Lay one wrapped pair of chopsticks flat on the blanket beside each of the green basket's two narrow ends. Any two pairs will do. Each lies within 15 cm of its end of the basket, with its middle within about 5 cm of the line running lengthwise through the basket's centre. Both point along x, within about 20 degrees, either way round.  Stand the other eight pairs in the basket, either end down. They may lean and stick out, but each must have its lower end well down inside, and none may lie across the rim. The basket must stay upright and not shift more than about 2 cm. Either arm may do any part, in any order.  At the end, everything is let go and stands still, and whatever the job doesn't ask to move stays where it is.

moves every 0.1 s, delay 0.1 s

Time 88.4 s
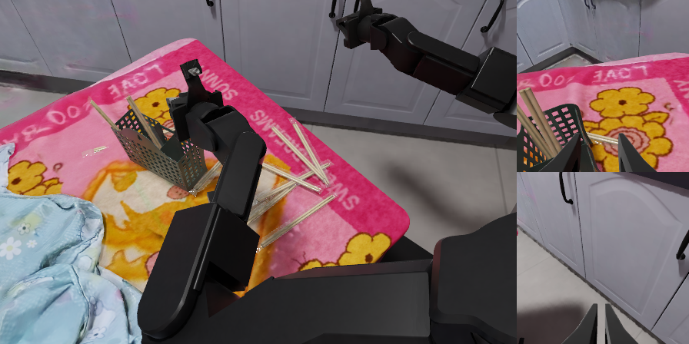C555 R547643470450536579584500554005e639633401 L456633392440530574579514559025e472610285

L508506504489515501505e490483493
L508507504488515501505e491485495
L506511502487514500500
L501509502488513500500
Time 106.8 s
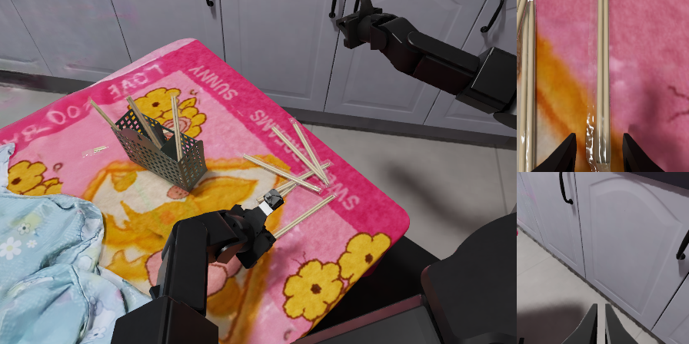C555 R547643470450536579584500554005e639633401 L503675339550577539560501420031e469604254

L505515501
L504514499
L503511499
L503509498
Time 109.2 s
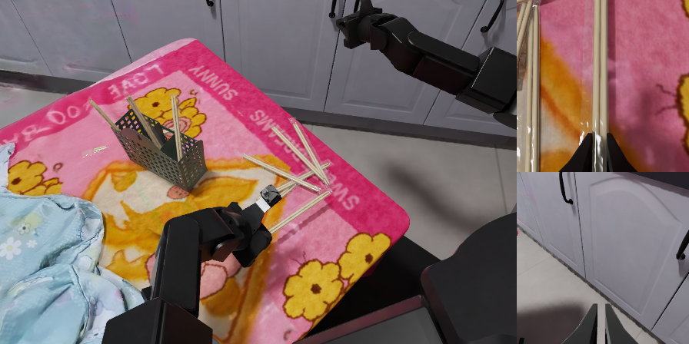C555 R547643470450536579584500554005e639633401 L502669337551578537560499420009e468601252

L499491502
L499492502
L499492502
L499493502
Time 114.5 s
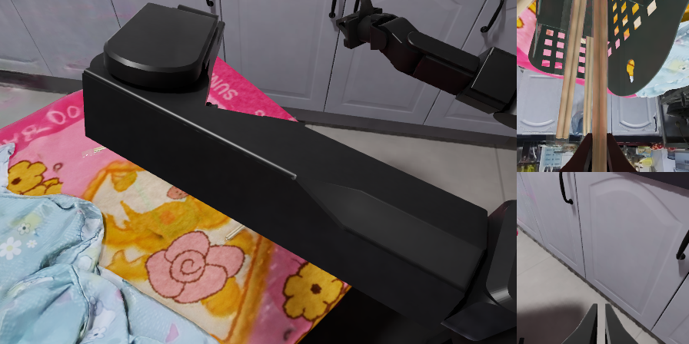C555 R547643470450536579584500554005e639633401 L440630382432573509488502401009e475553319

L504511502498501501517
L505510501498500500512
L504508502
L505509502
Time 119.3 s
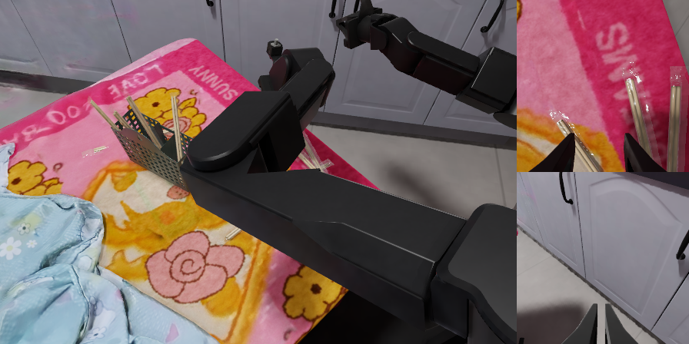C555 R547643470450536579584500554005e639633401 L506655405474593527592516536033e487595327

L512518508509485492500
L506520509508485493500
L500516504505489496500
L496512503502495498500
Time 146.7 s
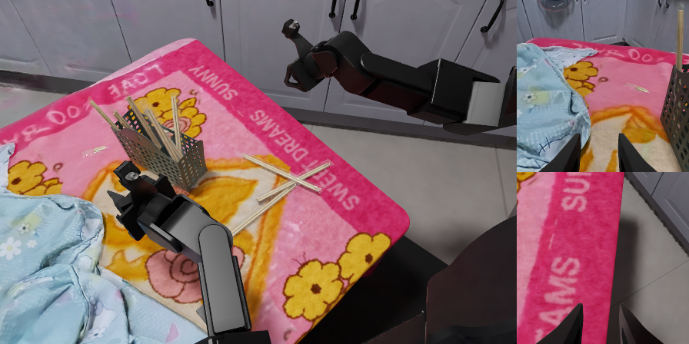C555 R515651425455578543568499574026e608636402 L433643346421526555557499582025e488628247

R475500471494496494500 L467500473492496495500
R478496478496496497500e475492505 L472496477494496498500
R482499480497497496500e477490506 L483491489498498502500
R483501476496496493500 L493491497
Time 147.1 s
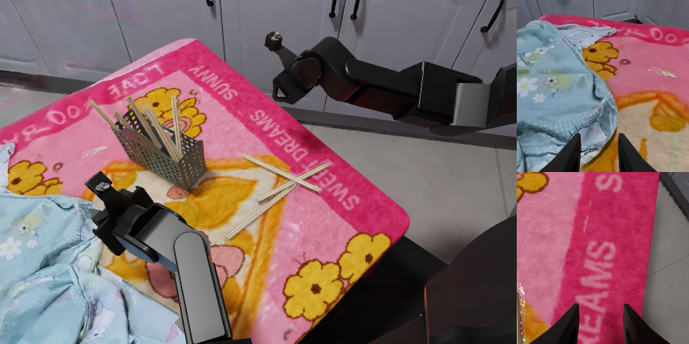C555 R508652414459585534564500577030e599636400 L426646339422537550554501584025e485624244

R479503471494496492500 L495492498
R481500476496496496500 L495493498
R481501476496497495500e474483508 L494492498
R484505475495497492500e469465523 L494492498
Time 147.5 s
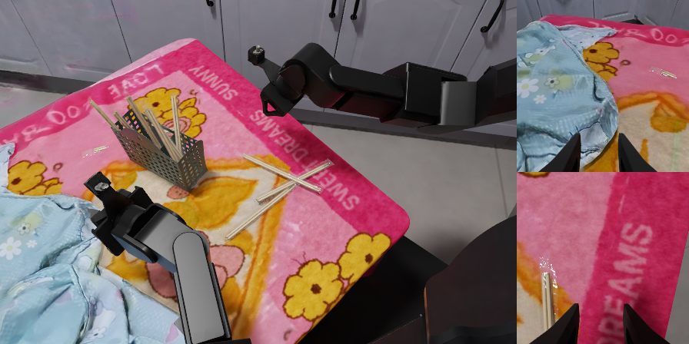C555 R503654403466591525561502579030e591633401 L426646339422537550554501584025e485624244

R480505474496495490500 L495493498
R488501489500497494500 L496496498
R491513488498498493500 L499498499
R490522482495497491500e478487498
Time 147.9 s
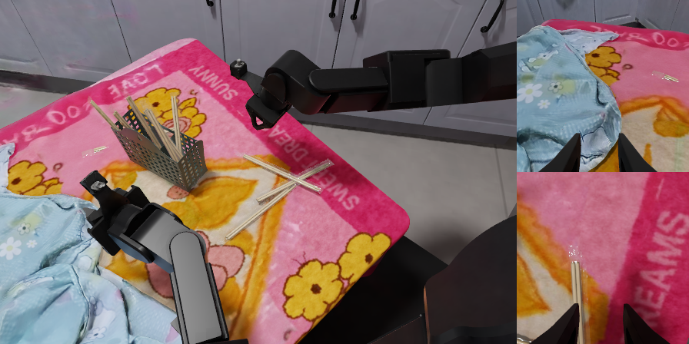C555 R498656396474595518558500581030e580623406 L424644338421535550554502584025e484623243

R488523479495497491500e473485497
R489508494500498495500
R494509500
R496514501
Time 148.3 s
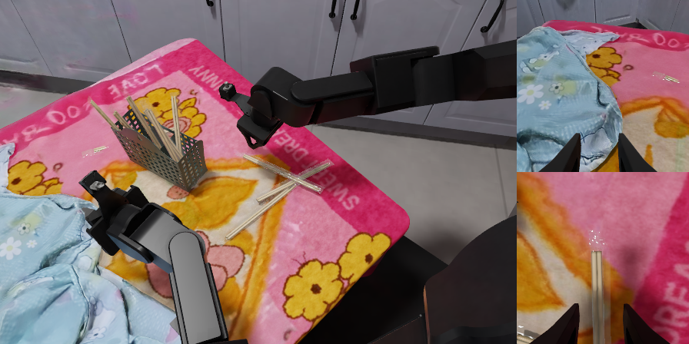C555 R495664390482598512556500583030e574620405 L424644338421535550554502584025e484623243

R498516499e493492502
R499515496e493490504
R500509504503499498500
R496501507
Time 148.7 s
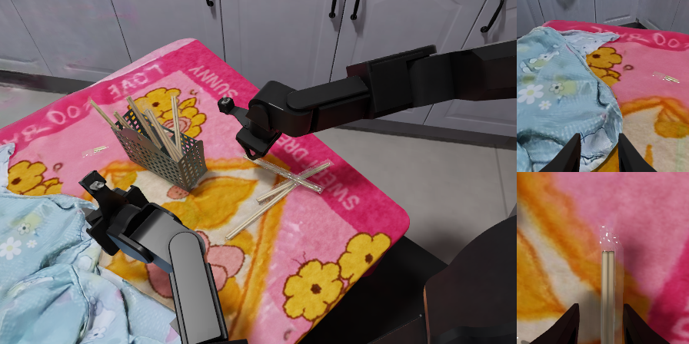C555 R495670387483598510554500584030e573619405 L424644338421535550554502584025e484623243

R497503505
R497505504e495491504
R499508503e495490505
R499502506
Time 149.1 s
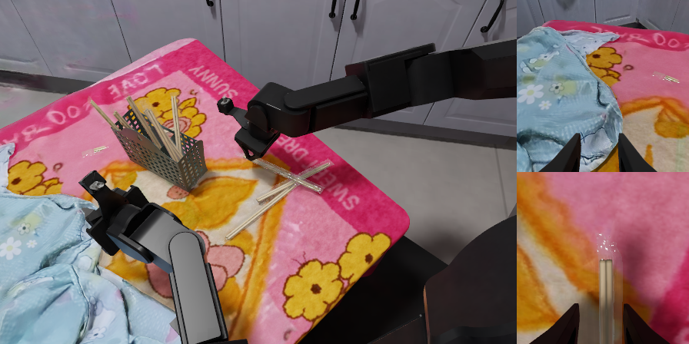C555 R494672388483598510555501584030e572618405 L424644338421535550554502584025e484623243

R498498505
R498498503
R498498503
R498498504
R498498504
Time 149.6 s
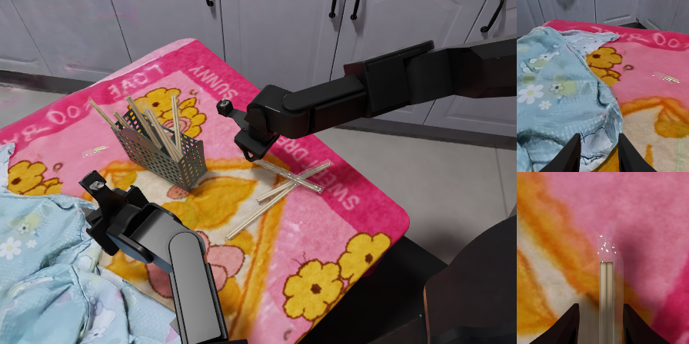C555 R494673388483598511554500584030e571617405 L424644338421535550554502584025e484623243

R498498503
R499498501
hold
hold
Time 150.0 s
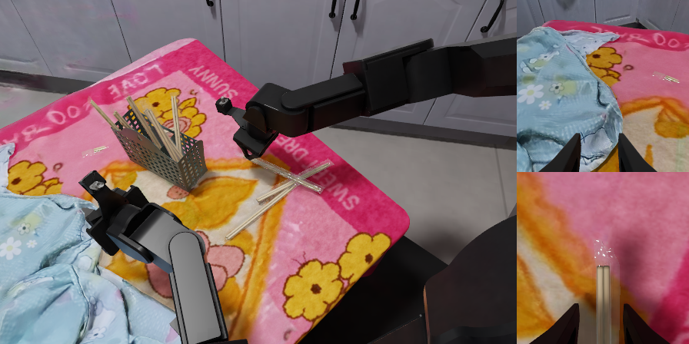C555 R493673389483598511555500584030e571616405 L424644338421535550554502584025e484623243

R501505500
R502511500
R503517500
R504520498
R507522497498501498500
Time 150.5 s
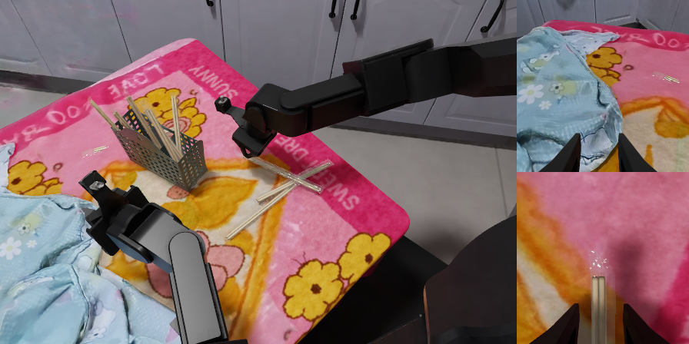C555 R492674391482597514555499584030e571617405 L424644338421535550554502584025e484623243

R507521496497501497500e502506497
R505515495498501498500e500503497
R502510497
R501507495499499500495
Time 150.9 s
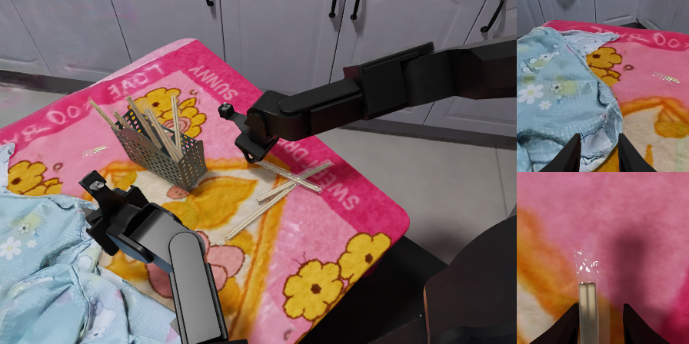C555 R494680391484598512556499583030e571618405 L424644338421535550554502584025e484623243

R501505495499499500495
R502504496499500499492
R503504496499500499492
R502504496499500500492
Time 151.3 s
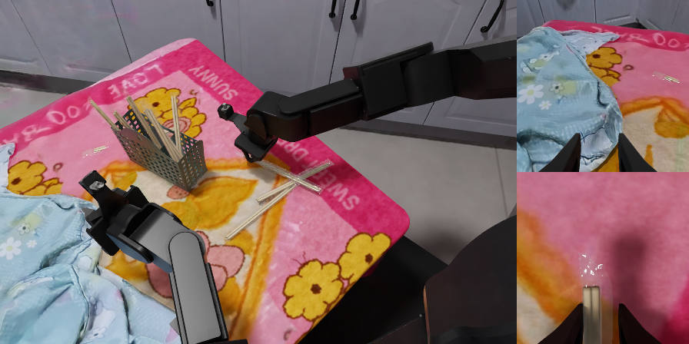C555 R493680391483598513555499583021e571618405 L424644338421535550554502584025e484623243

R502504496499500500492
R503504496499500499493
R503504496499500499494
R502504497499500499495
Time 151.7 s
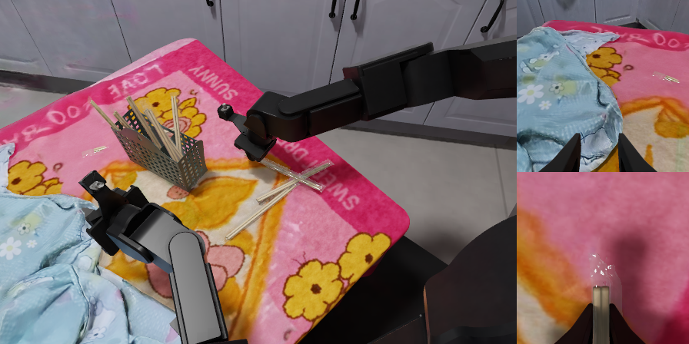C555 R493680391483598513555499583010e571618404 L424644338421535550554502584025e484623243

R502504497499500499495
R503504498500500499495
R503504498500500499506
R503493497
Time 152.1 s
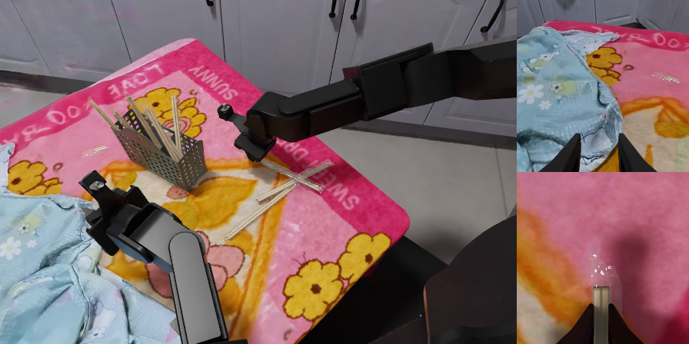C555 R493680391483598512555499583009e571618404 L424644338421535550554502584025e484623243

R504483497
R502467497
R497450500502498503500
R491456509504498505500
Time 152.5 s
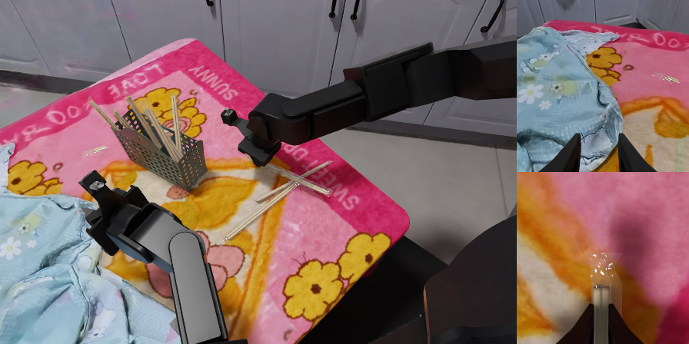C555 R497677385489599507556500583009e571617405 L424644338421535550554502584025e484623243

R487469514504498506500
R493485509503499504500
R495488508503500503500e498489507
R495488508503500503500e498489507
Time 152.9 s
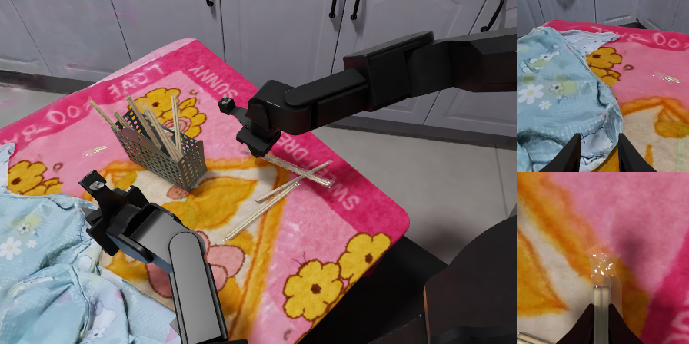C555 R496670386486599509555500583009e570614407 L424644338421535550554502584025e484623243

R496489508
R494487509502500503500
R496491505
R498496501
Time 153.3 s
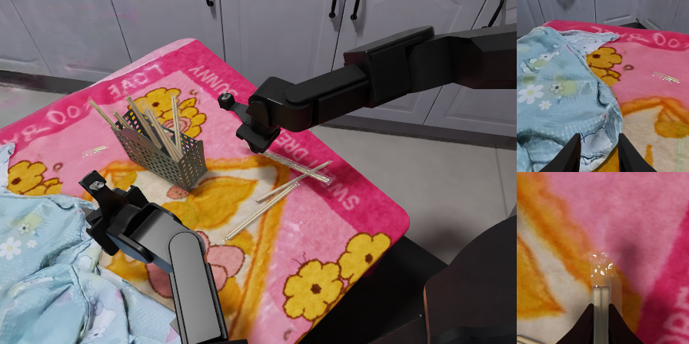C555 R495668388484598511555499584009e570612408 L424644338421535550554502584025e484623243

R498498501
hold
hold
hold
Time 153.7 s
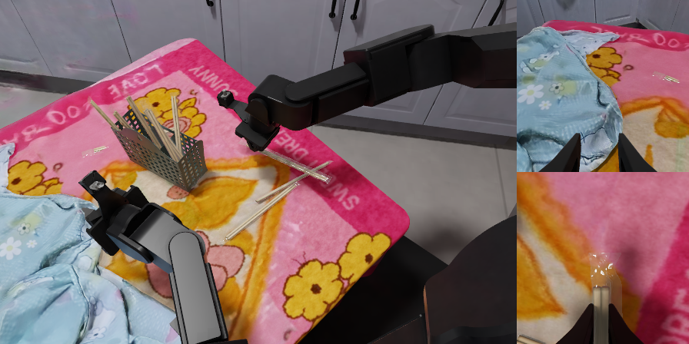C555 R495667388483598511555500584009e570611409 L424644338421535550554502584025e484623243

hold
hold
R497491500501499504500
R493481500503497509500
R486468499505495515500
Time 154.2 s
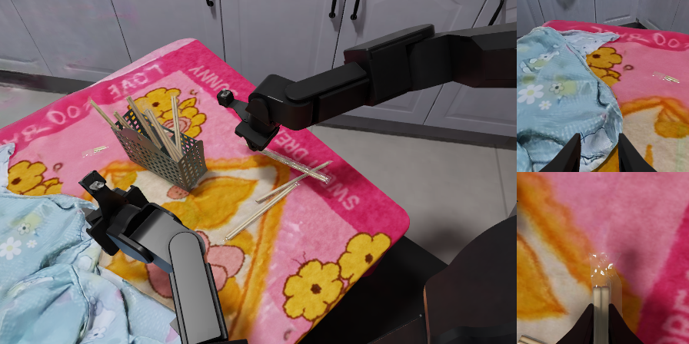C555 R494666388481597512554501584009e570611409 L424644338421535550554502584025e484623243

R480460499507495518500
R475456497507495520500e500493505
R473457495506494520500
R474459495506494519500
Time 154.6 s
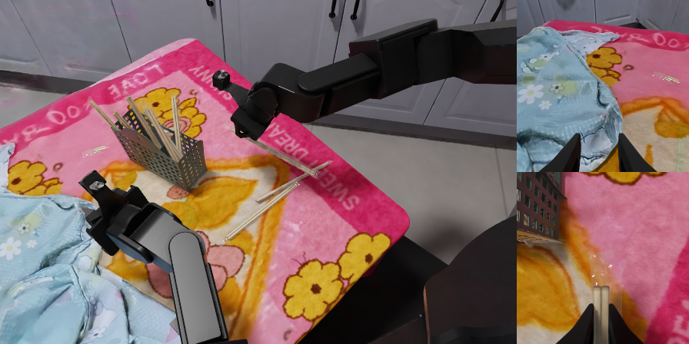C555 R486652388457589518547505588009e571609411 L424644338421535550554502584025e484623243

R474460496507495519500
R472460494506495519500
R471459493506495519500
R471458492507495520500
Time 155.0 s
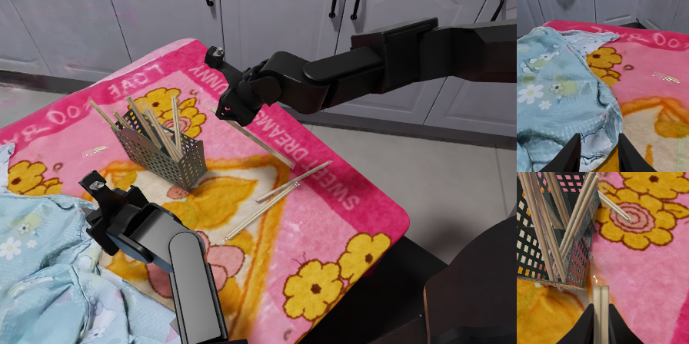C555 R476638388435573522540508591009e571609411 L424644338421535550554502584025e484623243

R471458488507494520500
R473460490506495519500
R473461491506495519500e492507489
R473462493507496519500e492508488
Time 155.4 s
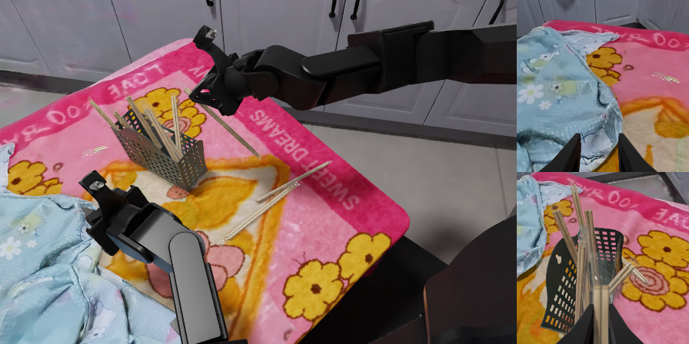C555 R465622385416549522530508595009e568609409 L424644338421535550554502584025e484623243

R475468494505497518500
R478477494506497516500
R479479496506497516500
R480484496506497516500
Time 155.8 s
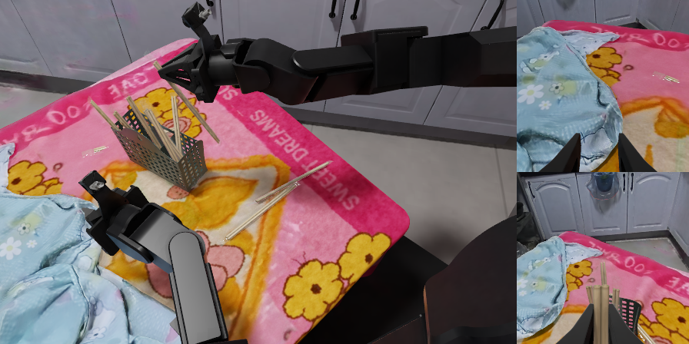C555 R455606382404521519521506598009e565610406 L424644338421535550554502584025e484623243

R482488497506498516500
R487504497506498516500
R491519496505497515500
R498543499502499506500
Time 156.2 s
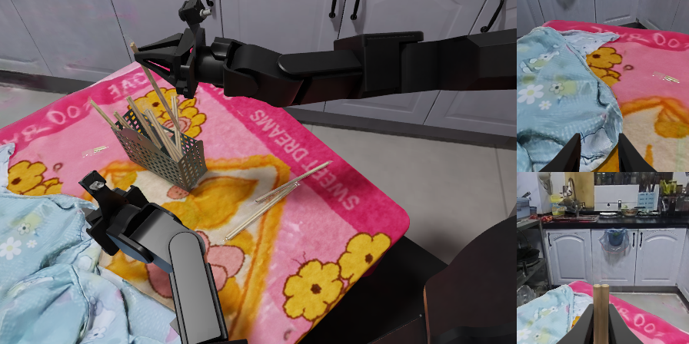C555 R448597379401491513513501599009e564612404 L424644338421535550554502584025e484623243

R503553503
R505552499
R504536499
R505538498501500497500e509519489
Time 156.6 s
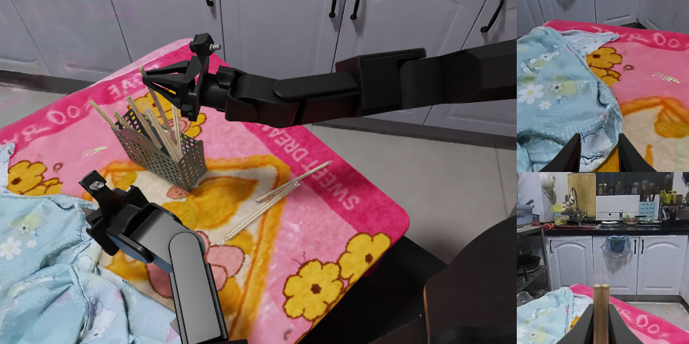C555 R449610380402487513513501599009e567619400 L424644338421535550554502584025e484623243

R506537497e510520488
R507545500498502497500
R505537500499502497500
R503527498
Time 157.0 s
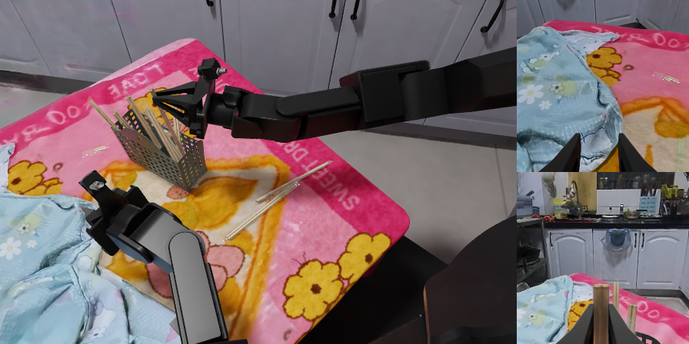C555 R451620379402487513513500599009e570623398 L424644338421535550554502584025e484623243

R502522496
R503525495
R503524495
R503521495
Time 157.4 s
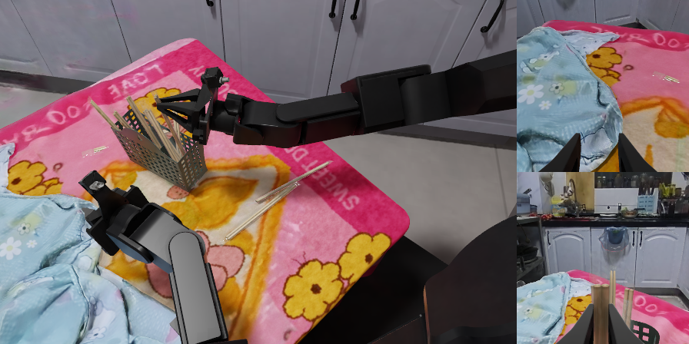C555 R451625380402487514514500599009e571625397 L424644338421535550554502584025e484623243

R502518495
R503518494
R503519494
R503520493
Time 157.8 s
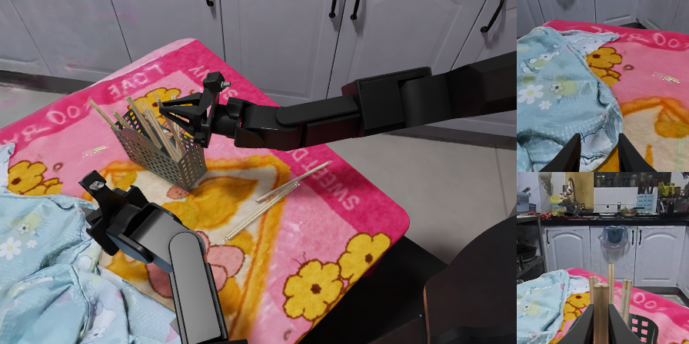C555 R452627381402487514514500599009e571626396 L424644338421535550554502584025e484623243

R502517494500499498517
R502513493500499498517
R502511494500500498512
R502511494
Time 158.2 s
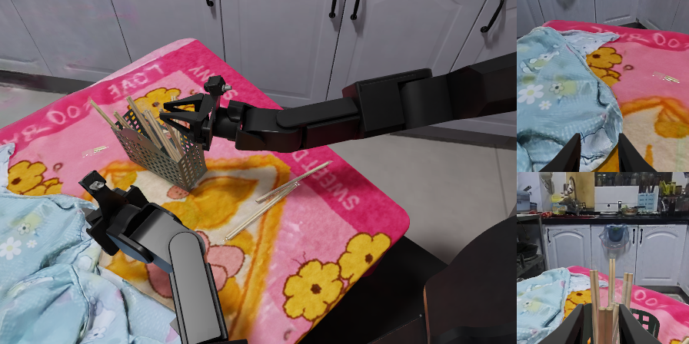C555 R452629381402487514514500599024e572627396 L424644338421535550554502584025e484623243

R502510493
R502510493
R501509494
R501506496
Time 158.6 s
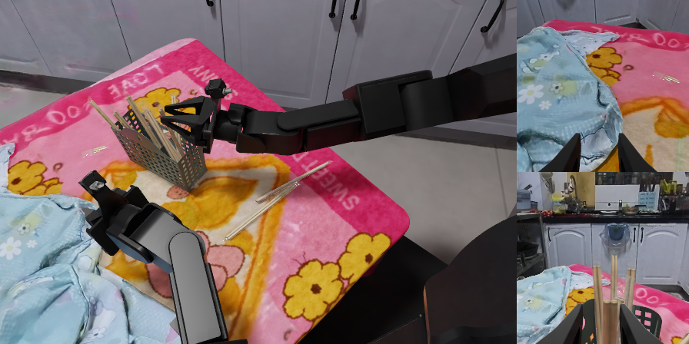C555 R452631379402488513514500599025e572627395 L424644338421535550554502584025e484623243

R500503499
R500502500
hold
hold
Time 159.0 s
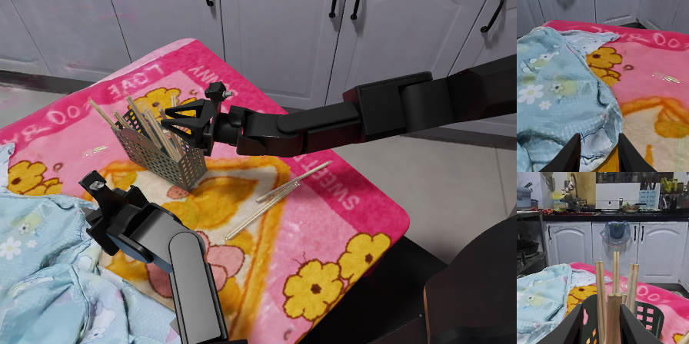C555 R452632379402488513513500599025e572628395 L424644338421535550554502584025e484623243

hold
R512493499 L509501507497504500500
R525485499 L517502514495508499500
R534478501498501501500 L524501519494511500500
R536480515498505499500 L526500519494512501500
R535481517497505499500 L526500518493512500500
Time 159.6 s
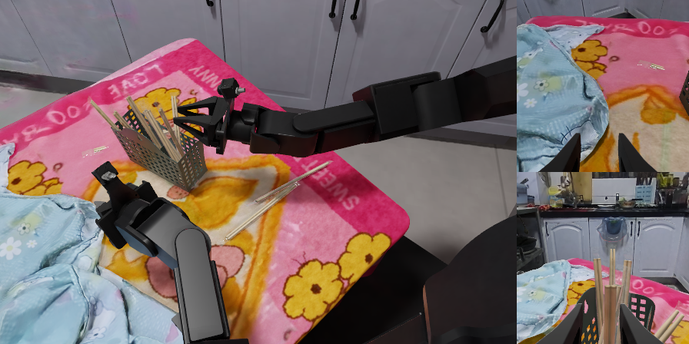C555 R460629379402492517517501599025e578630397 L429645343426540555562507578025e483622244

R524482509498503501500 L518500512495508500500
R522485516498504501500 L518498512497508501500
R524489525498506498500 L522501513495510500500
R530491533497507498500 L526501515493511499500
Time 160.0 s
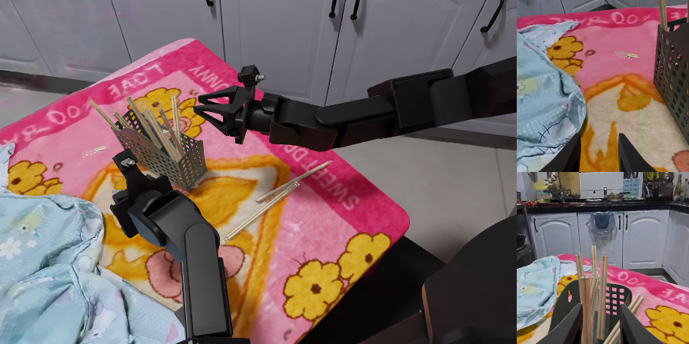C555 R469627384403496523523503597025e586631401 L437645347433544560571513569025e481620245

R523491525499505500500e523503507 L518498511496508500500
R520492522498504499500e521504504 L518497511497508501500e499500503
R523494527497506498500 L522502510494510500500
R526491531497507498500 L526502513494511499500
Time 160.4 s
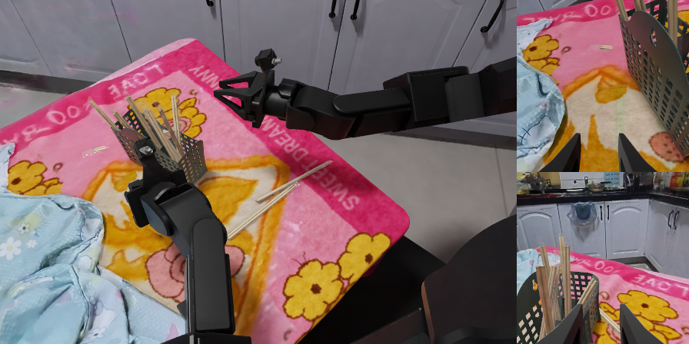C555 R478627394405502531531504595025e594631404 L444646352441549564578518560025e479618246

R521493528499506499500 L520500511497508500500
R520494525499505499500 L518498510497508501500
R522496527497505498500 L523501511494510500500
R526494532498506498500 L527499513494511500500
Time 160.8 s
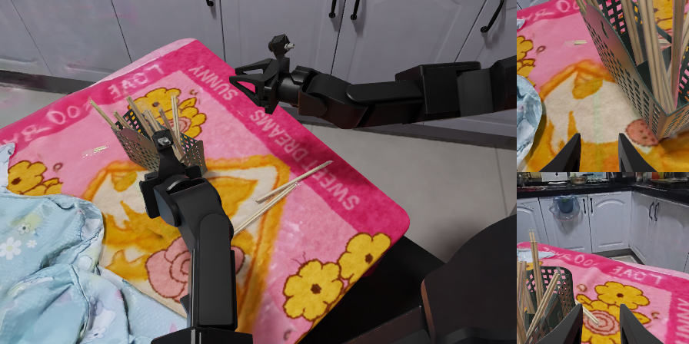C555 R485626403408506538538504592025e600630407 L451647355449555566585521549025e478617247

R521495529498506498500 L519497510497508500500
R519495524498505498500 L520499510496508500505
R521496525497506498500 L524502511494510499505
R525496530497507498500e522497505 L529500514495512500500
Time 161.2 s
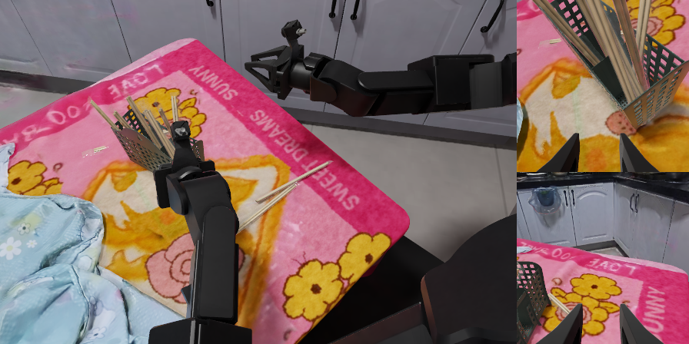C555 R493627413411511545546504589025e607629410 L458647358456560567590524537028e476615249

R521497527498505498500e519498504 L522498511497509500500
R520496525498505499500 L523500510496509499500
R521494526498506498500 L526500512495510499500e500503511
R526495533497507497500 L530499514495511499500e499504514
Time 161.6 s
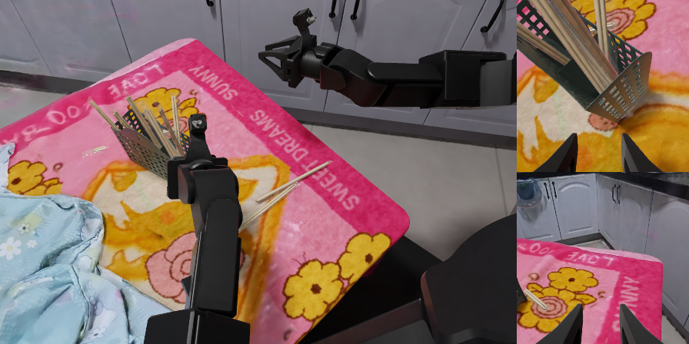C555 R500628423416517552553504585025e613628411 L464647360464565566593527524029e475613251

R520495525498505498500 L525498514498508499500
R520495524499505498500 L526496515498509499500
R522496525498505498500 L529500514496511499500
R527496533497507497500 L534500516495513499500
